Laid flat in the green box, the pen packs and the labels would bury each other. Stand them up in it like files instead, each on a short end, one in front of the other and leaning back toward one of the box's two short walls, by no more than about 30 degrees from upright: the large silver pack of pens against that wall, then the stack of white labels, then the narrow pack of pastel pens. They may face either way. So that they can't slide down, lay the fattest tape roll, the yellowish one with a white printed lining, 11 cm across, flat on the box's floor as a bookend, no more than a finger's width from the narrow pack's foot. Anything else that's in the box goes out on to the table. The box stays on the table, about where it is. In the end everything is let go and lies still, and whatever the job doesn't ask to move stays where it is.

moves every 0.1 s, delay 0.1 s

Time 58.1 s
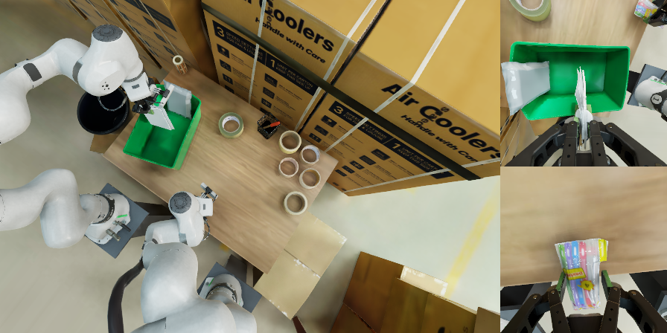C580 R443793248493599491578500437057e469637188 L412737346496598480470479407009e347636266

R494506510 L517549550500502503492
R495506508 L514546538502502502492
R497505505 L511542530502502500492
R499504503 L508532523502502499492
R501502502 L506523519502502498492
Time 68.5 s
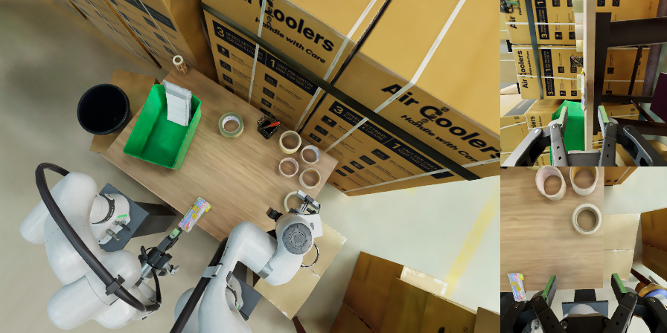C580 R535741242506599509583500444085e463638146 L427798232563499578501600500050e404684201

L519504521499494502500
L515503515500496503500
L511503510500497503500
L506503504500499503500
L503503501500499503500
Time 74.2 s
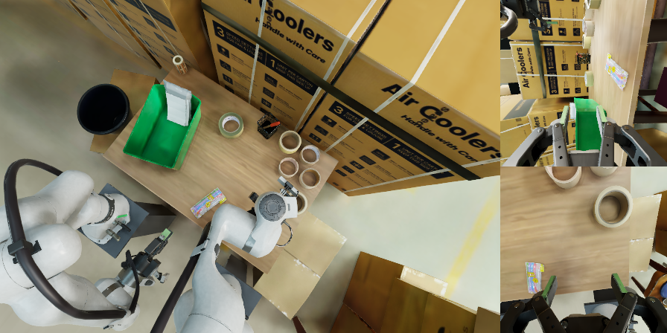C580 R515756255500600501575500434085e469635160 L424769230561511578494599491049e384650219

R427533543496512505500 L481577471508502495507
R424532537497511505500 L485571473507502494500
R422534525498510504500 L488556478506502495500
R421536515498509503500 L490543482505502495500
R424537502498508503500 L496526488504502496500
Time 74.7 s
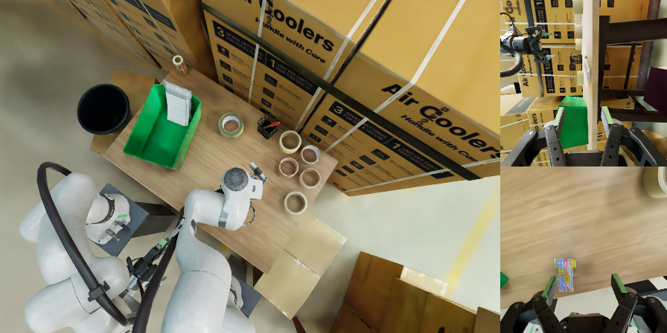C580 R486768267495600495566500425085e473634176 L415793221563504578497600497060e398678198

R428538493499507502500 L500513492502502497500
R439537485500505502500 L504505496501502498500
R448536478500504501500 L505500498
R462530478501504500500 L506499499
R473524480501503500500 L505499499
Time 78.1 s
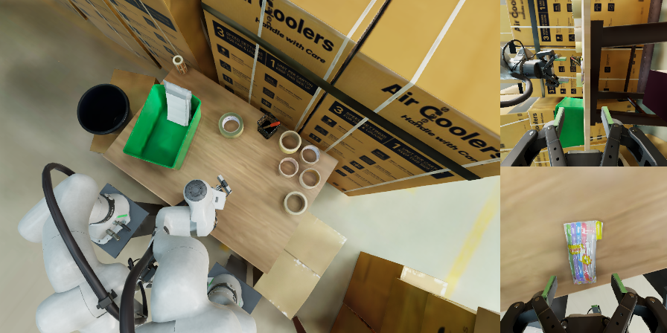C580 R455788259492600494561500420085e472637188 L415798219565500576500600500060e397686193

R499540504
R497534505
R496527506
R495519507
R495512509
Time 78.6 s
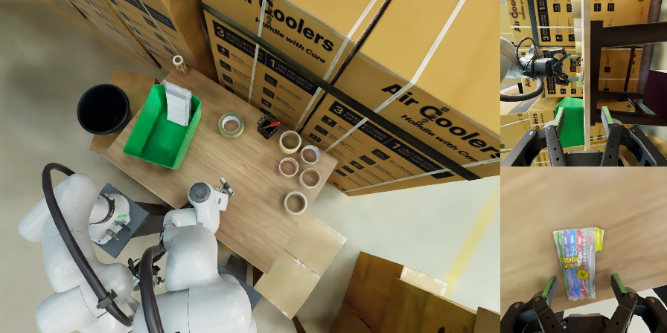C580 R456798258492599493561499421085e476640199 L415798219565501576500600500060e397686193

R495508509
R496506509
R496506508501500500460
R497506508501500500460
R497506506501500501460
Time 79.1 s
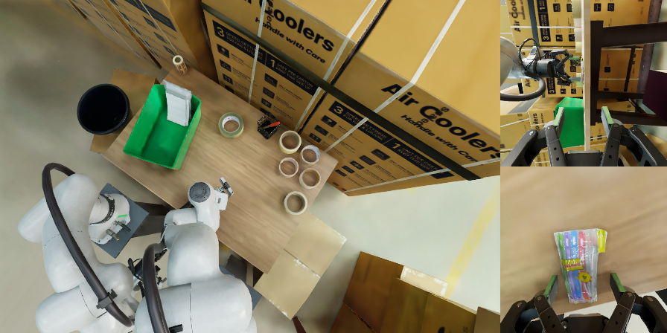C580 R456800259492599493561499421078e476641201 L415798219565501576500600500060e397686193

R498505504500500501460
R499503502500500501460
R500502501500500500460
R500502500500500500460
R500502500500500500460
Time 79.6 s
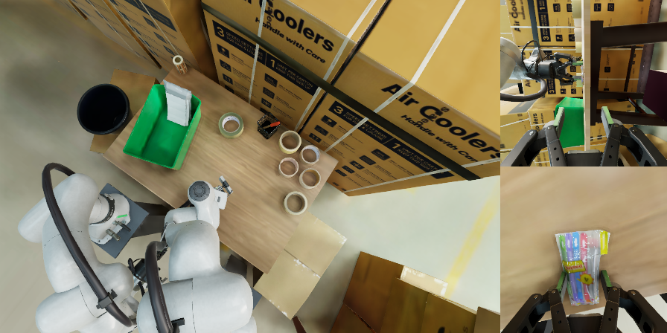C580 R455801260492599494561500420056e477642202 L415798219565501576500600500060e397686193

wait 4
R498495497500499500490
R495489495500498500490
R486483488500494500490
R477477480500490500490
R470478471500487500490
R469480464500484499490
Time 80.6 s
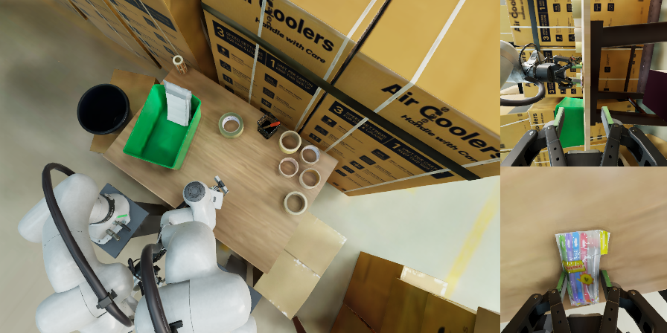C580 R449799259491599494564501423056e475642201 L415798219565501576500600500060e397686193

R476489464500485499490
R482497467500487498490
R492503476500491498490
R498507484500493499490
R503507491501496499490
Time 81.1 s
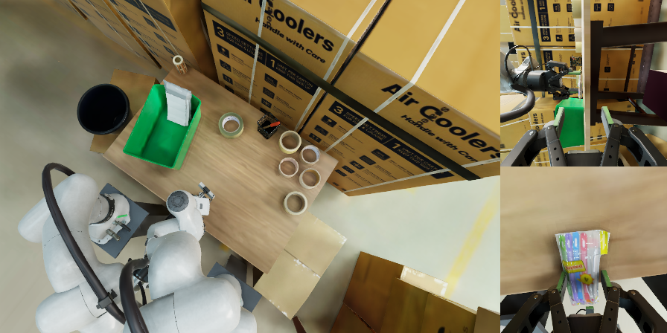C580 R439798250492599492575500434056e471640197 L415798219565501576500600500060e397686193

R504507494
R504505496
R503502496
R503500496500499499530
R503500495500499499530
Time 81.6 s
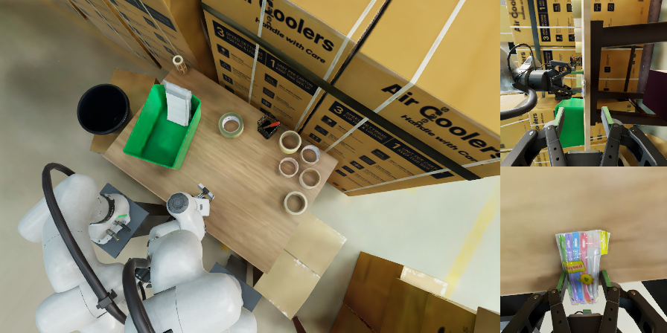C580 R439801249493599492576501435056e471641200 L415798219565501576500600500060e397686193

R503500495500500499530
R503499496500500499523
R503499497500500499513
R502498497501500500505
R502498498
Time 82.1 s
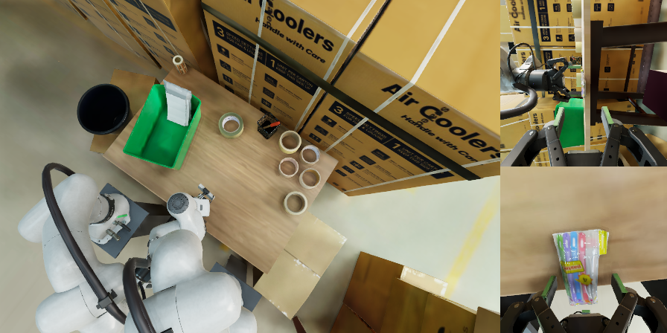C580 R439801248493599492577500436086e471641200 L415798219565501576500600500060e397686193

R502497499
R502497499
R501497500
R501497501
R501497500
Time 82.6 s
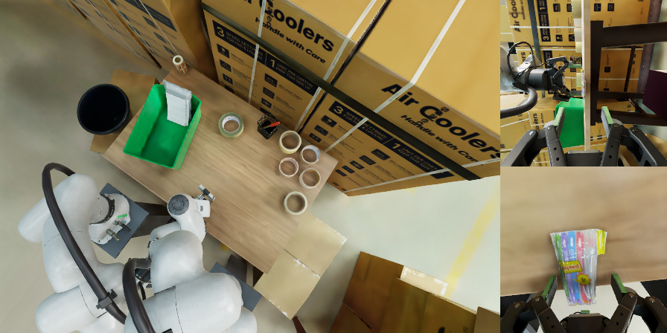C580 R439801248493599492577500436085e471641199 L415798219565501576500600500060e397686193

R500498500
R500489500
R501479500
R505463505
R509450509
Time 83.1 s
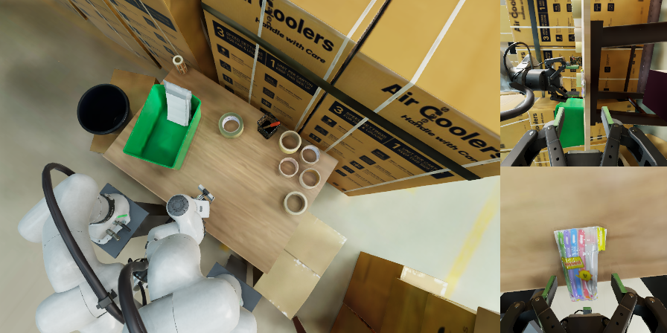C580 R439798248492599493575502434085e470639195 L415798219565501576500600500060e397686193

R516438518499498498500
R520430526500497498500 L500500501
R526425533 L503500504
R531424536 L506500507
R538426535 L512500515
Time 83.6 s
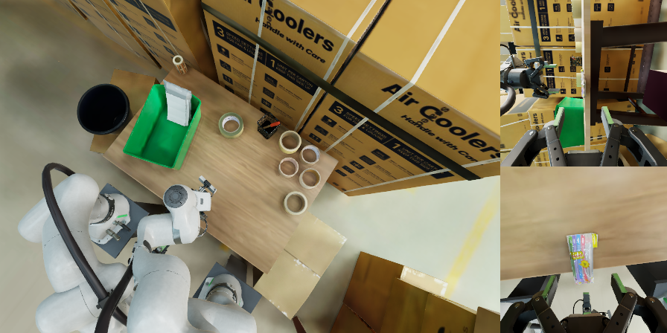C580 R445777256494600494576500435085e466635174 L415798219565501576500600500060e398686193

R543428533 L519500521
R552435527499498500500 L524501526
R560441521499497499500 L526501529
R569453509499496498500 L524500527
R575462499500496498500 L521500524
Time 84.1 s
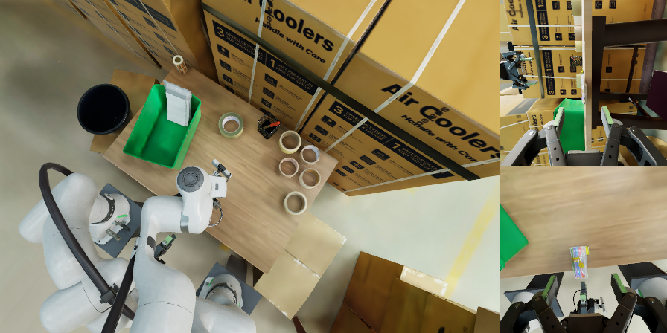C580 R464751267494600496576502435085e465635161 L422798227564500577500600500060e401684197

R580476486500496497500 L514500515
R582486477501495496500 L509500508
R582497466501495496500 L505500502
R580505459501495496500 L504500500
R579508455502495495500 L503501499
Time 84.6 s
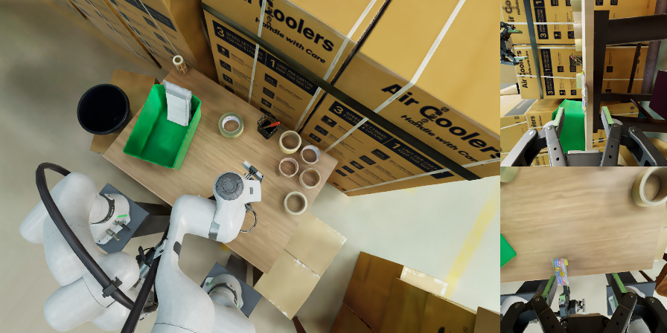C580 R490745261496600499577502437085e464636154 L424798231563500577500600500060e403683199

R579509456504495495500 L503501499
R578504459505495494500 L503501500
R577500463505494494500 L502500500
R570492470505494494500
R563487477504494494500
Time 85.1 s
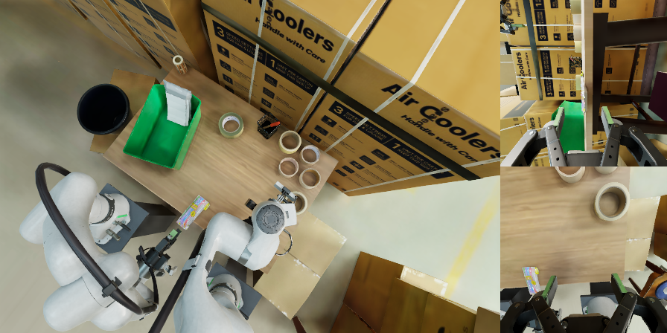C580 R518747247501600504580502440085e462637148 L425798231564501576499600500060e403683199

R551484486503495495500
R542483492502496496500
R529487497501497497500
R521492499499497497500
R515496499498497498500
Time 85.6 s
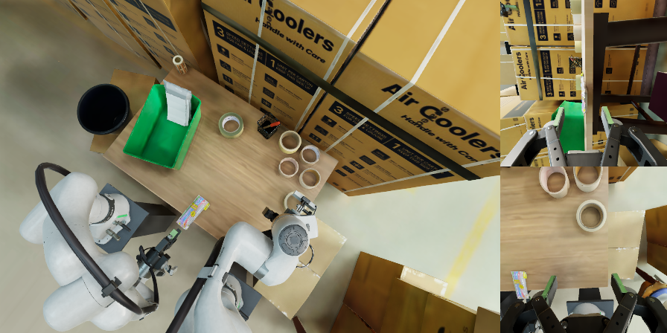C580 R531742242504599510581503442085e461638145 L425798231564501576499600500060e403683199

R513498499498498498500
R512499499498498498500
R512499499498498498500
R511499500
R508500501
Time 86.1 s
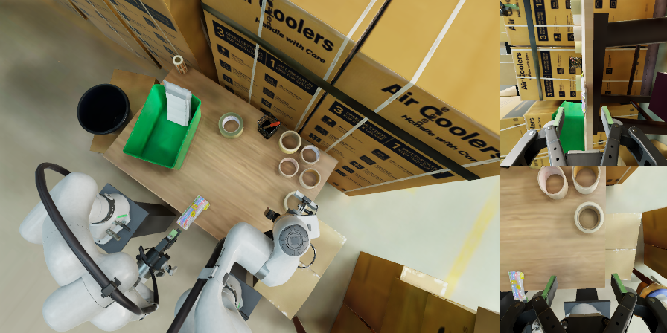C580 R533741242506599510582501443085e461638145 L425798231565501576500600500060e402683199

R505501501
R503502501
R501502501
hold
hold
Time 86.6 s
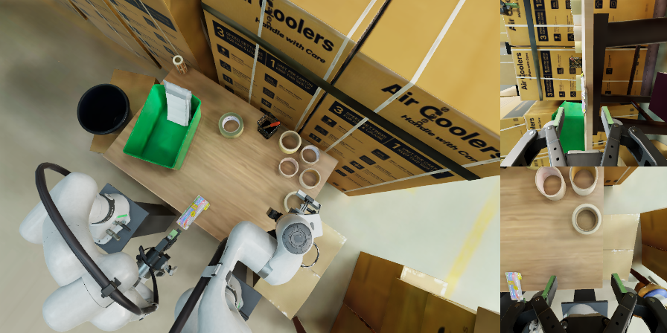C580 R535741242506599509583500444085e462638146 L425798231565501576500600500060e402683199

hold
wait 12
R498501499
R498501499
R498501499
R498501499 L502500505500500500490
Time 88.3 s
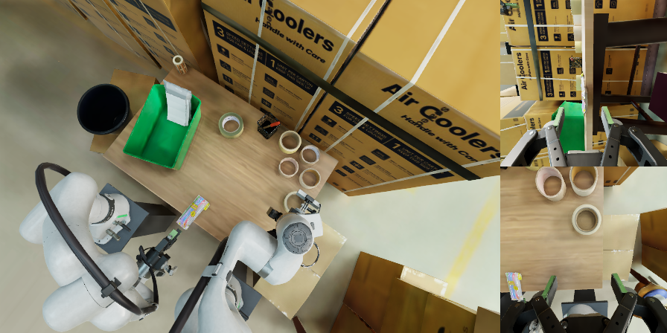C580 R535741242506599509583500444085e462638147 L425798231565501576500600500060e402683199

R498501499 L504500509500500500490
R498501499 L508500515500500500493
L511500520
L513500523
L514500525
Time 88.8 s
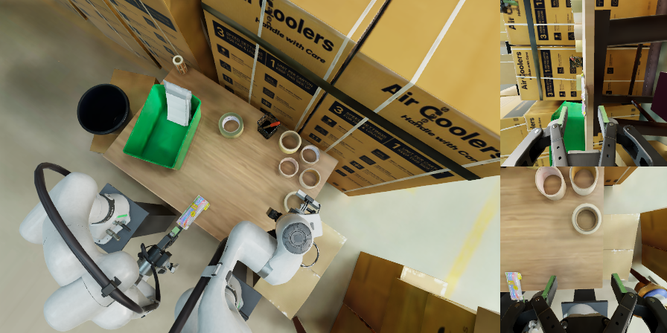C580 R535741242506599509583500444085e462638147 L427798234564500577500600500050e403683200

L512500523
L510500520
L507499513
L505499508
L503499504
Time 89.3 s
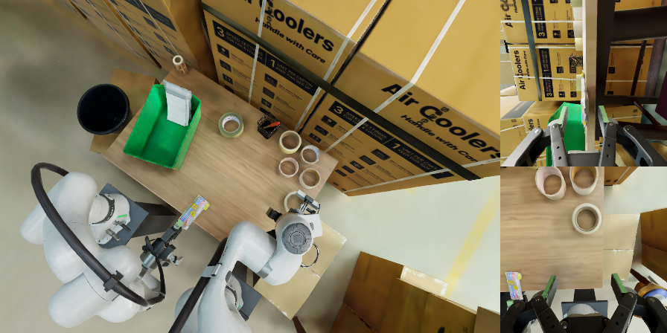C580 R535741242506599509583500444085e462638146 L430798241564499577500600501050e405682202

L503500502
L502500502499501500460
L502500502499501500460
L502500502500500500460
L501500502500500500462
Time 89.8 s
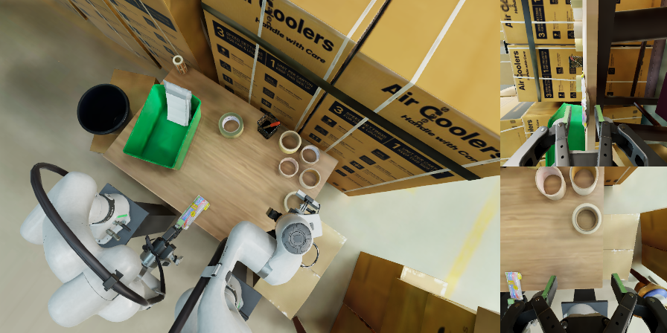C580 R535741242506599509583500444085e462638146 L431798241565500576500600500034e405681203

L501500501500500500471
L500500500500500500480
L499500499500500500489
hold
hold
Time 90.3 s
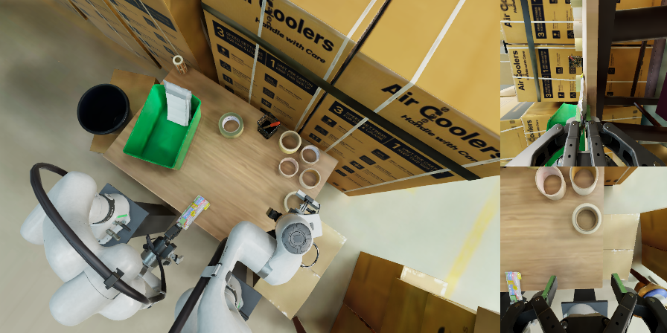C580 R535741242506599509583500444085e462638146 L431798242564500576500600500004e406681204

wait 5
L500499500
L500498500
L500493500
L500488500
L500480501
L500473501
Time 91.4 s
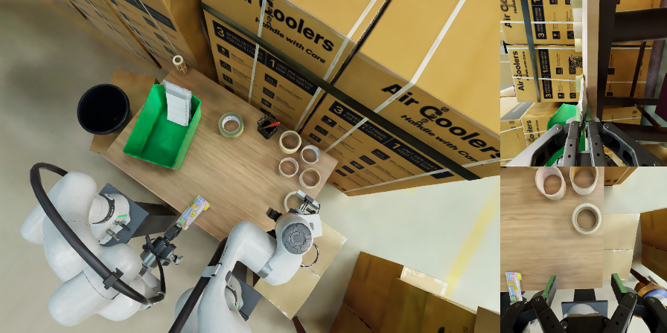C580 R535741242506599509583500444085e462638146 L431798242565500576500600499004e405680204

L500470501
L499470501
L499477501
L499484501502499502497
L499490501503499502497
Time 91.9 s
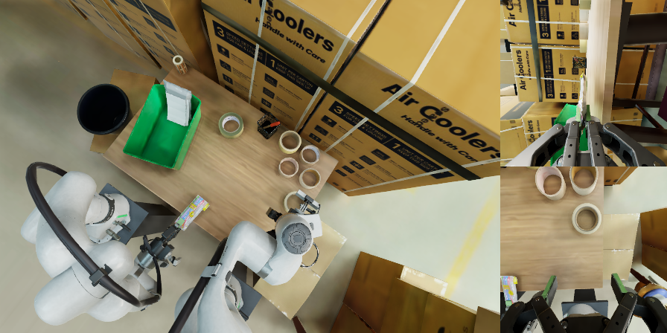C580 R535741242506599509583500444085e462638146 L431790242565500576502600498004e403673207

L498494501503498503497
L498497501503498503497
L498497500503498503497
L499497500502498502497
L500498499
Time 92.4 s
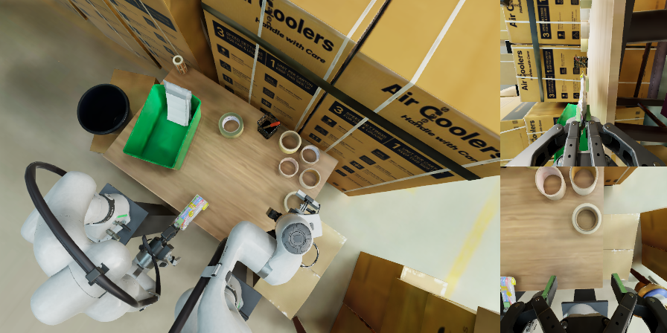C580 R535741242506599509583500444085e462638146 L431789242565500576501600499004e402672207

hold
hold
hold
hold
hold
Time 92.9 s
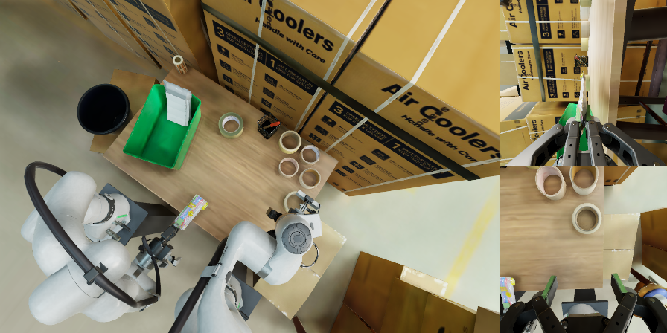C580 R535741242506599509583500444085e462638146 L431788242564500577500600500004e401670208

L504486496
L507471493499500500497
L512448490498500501497
L515428489497500501497
L516413492494501502497
L515406496492501503497
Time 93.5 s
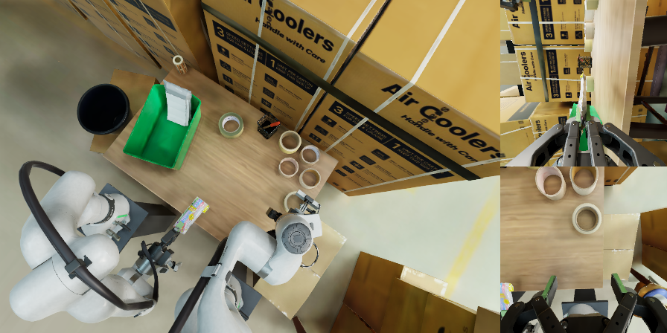C580 R535741242506599509583500444085e462638146 L434777238563501578499600499004e394660214

L512407502489501505497
L509409507487501506497
L506413513484501507497
L504414517482501507497
L502414524478500507497
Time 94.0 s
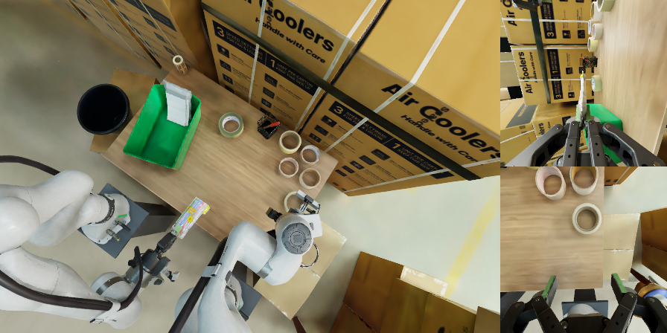C580 R535741242506599509583500444085e462638146 L439749237559517579488598487004e361638236

L501413530474500507497
L497416539468499508497
L492420544464499509497
L485431551460499511497
L480443555458500513497
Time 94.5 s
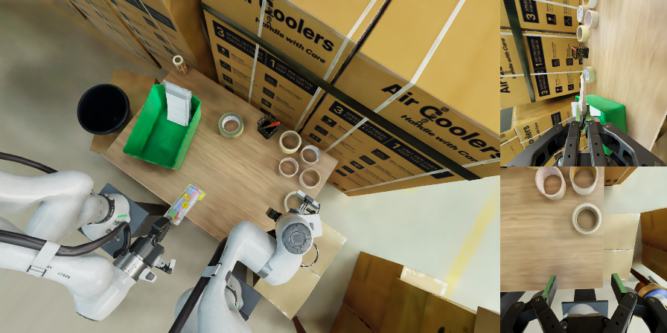C580 R535741242506599509583500444085e462638146 L440723251546549574475587458004e320641263

L477464561458501515497e433566560
L478479564458500517497e457552542
L478492571461498519497
L479499577463496521497
L480507580466496521497
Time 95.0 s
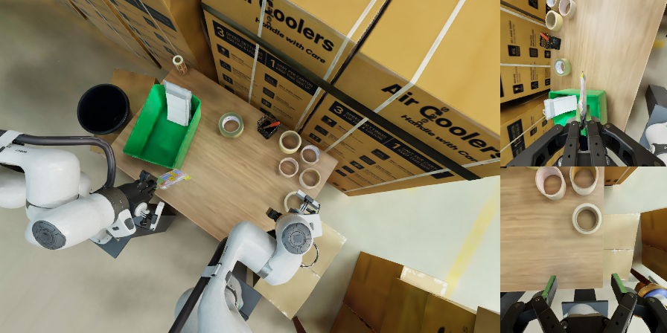C580 R535741242506599509583500444085e462638146 L431710276531587538463548420004e296662283

L482513581468495521497
L484519582471495520497e530478511
L485524583473495521497e540469511
L487529584477495520497
L489532585479495520497
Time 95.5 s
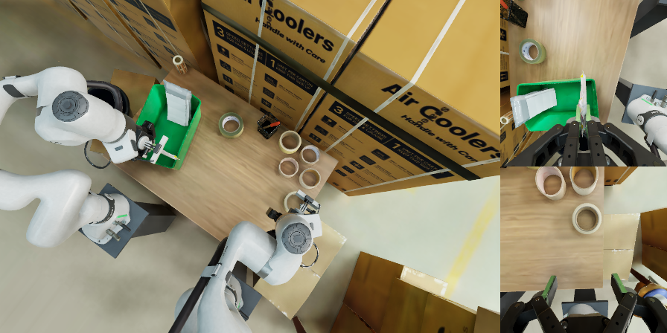C580 R535741242506599509583500444085e462638146 L422717308511599494460499408004e299664289

L491535584482496519497
L494537583484497519497
L496538581488497518497e576473530
L497538580490498517497e576481533
L497537574493498515497
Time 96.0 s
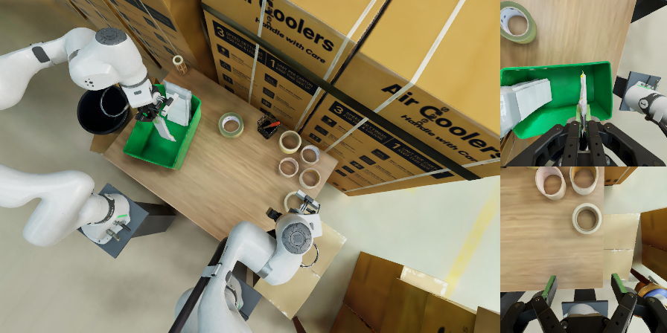C580 R535741242506599509583500444085e462638146 L418731334500596472464474410004e312660298

L497536569495498513497
L498536556498498511497
L498538546499498509497
L497539535501499508497
L498540528503499507497
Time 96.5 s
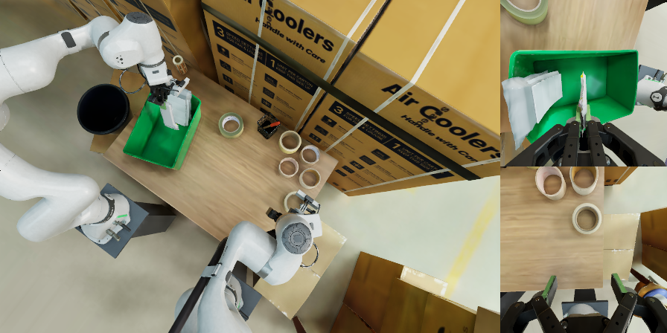C580 R535741242506599509583500444085e462638146 L418748352492593463467463413004e327662309

L500536522504499505497
L502532519504499504497
L502521517504499503497
L502512515504499503497
L502505515505499503497
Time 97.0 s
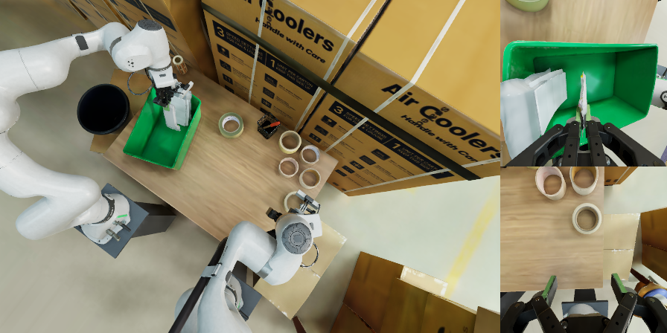C580 R535741242506599509583500444085e462638146 L418759355490592462467461414004e330666314

L501502516505498503497
L501501516505498503497
L501501516505498504497
L501501513505498503497
L501501508503498503497
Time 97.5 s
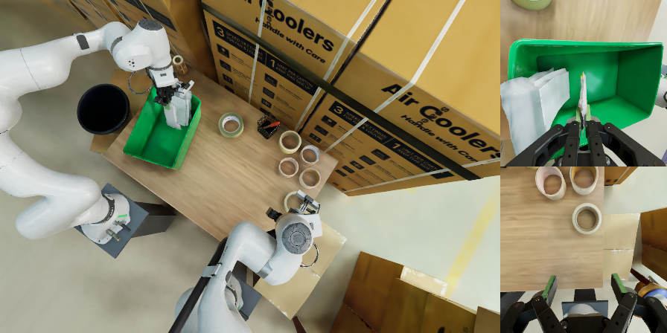C580 R535741242506599509583500444085e462638146 L418760357489593464467462413004e330667315

L500500503502498502497
hold
L498500500
L498499500
L498499500
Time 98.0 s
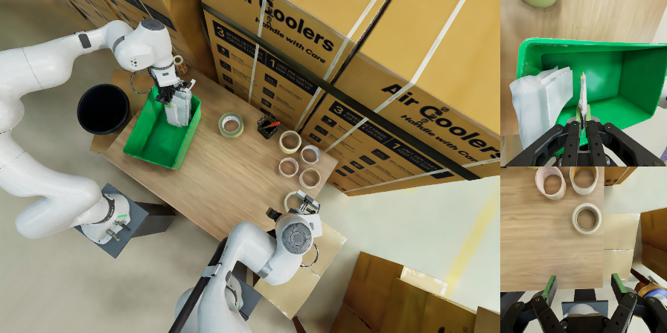C580 R535741242506599509583500444085e462638146 L419760359488593465470463412004e332667316

L498499499
L498499499
L498499499
L498499499
L498499499
L498500499
L498500499
L499500498
L499500498
L499501498
L499501498
L499500498
hold
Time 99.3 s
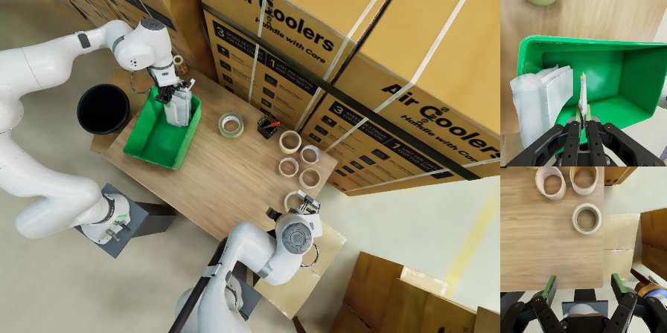C580 R535741242506599509583500444085e462638146 L418760359488593466470464412004e332666315

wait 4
L501503500502500499497
L501508499504500498497
L501513500506500498497
L500518500508500497497
L500519501508500498497
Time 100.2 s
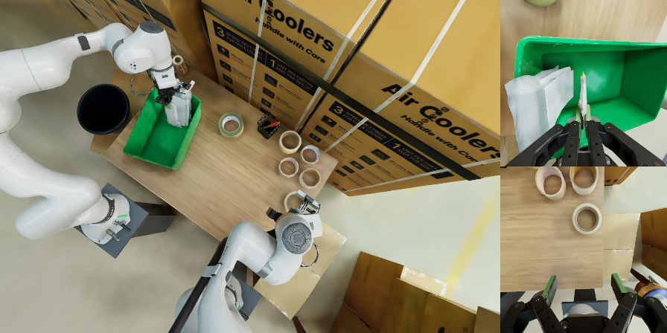C580 R535741242506599509583500444085e462638146 L418762359489594468469466411004e331666314

L500518501508500498497
L500514501506499499497
L501511502505499500497
L502507502503499500497
L502505503503499500497
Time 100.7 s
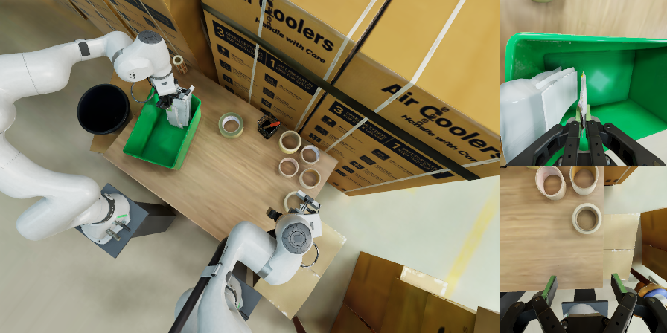C580 R535741242506599509583500444085e462638146 L417767358491596473467472410004e328665313

L502503504503499500515
L502503504503498500515
L502502504502498500512
L501501504
L502499504
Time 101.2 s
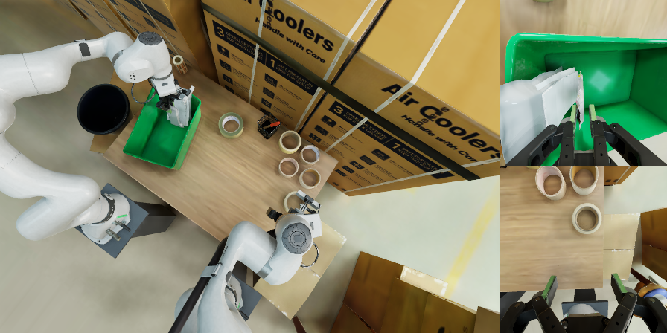C580 R535741242506599509583500444085e462638146 L418768358491596474468473409019e328665313

L502496504
L503492507
L504487510
L505480512
L505474513
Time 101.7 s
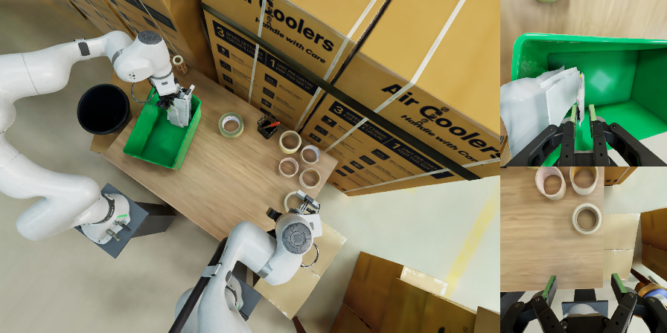C580 R535741242506599509583500444085e462638146 L418767360492597476468474409018e328665313

L510468507500502500500
L514464501500505499500
L528465488501510497536
L538469478501514495536
L552481467502518494533
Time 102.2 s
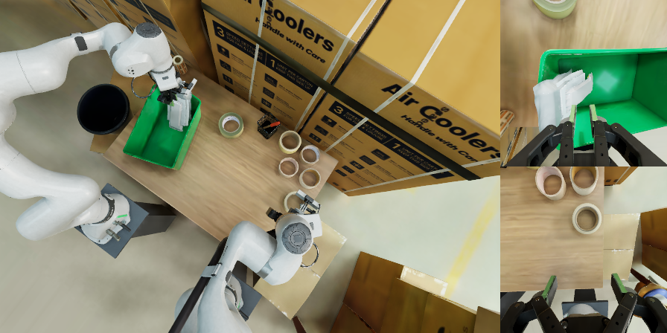C580 R535741242506599509583500444085e462638146 L426755361495598482463481409030e331663312

L563493458503520493525
L571510457504520492517
L573522459504520492508e534515519
L570534467504519492500e537522524
L567544474503517492500
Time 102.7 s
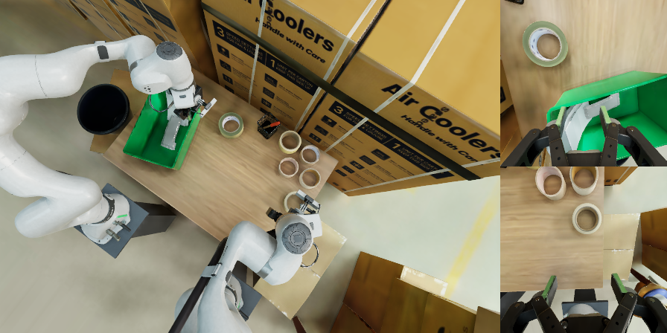C580 R535741242506599509583500444085e462638146 L448755347499599488444490418055e338663314

L560550481502514492500
L554553486501512493500
L542547493499509494500
L535540498499507495500
L525526503498504496500
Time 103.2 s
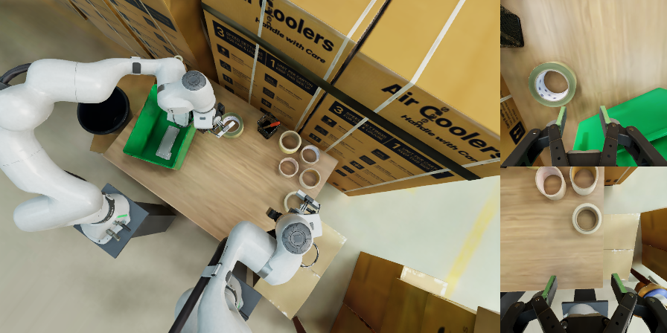C580 R535741242506599509583500444085e462638146 L465771339504600494430499429054e350669320

L518515505498502497500
L513508505
L510505505
L510504504
L509505504
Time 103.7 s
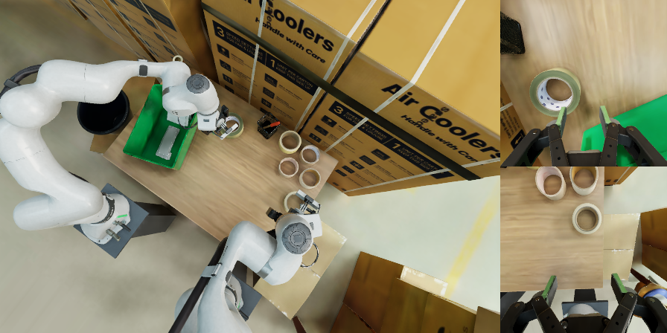C580 R535741242506599509583500444085e462638146 L468775340507600494429500430054e352673322

L508505503
L506505502
L504503500
hold
hold
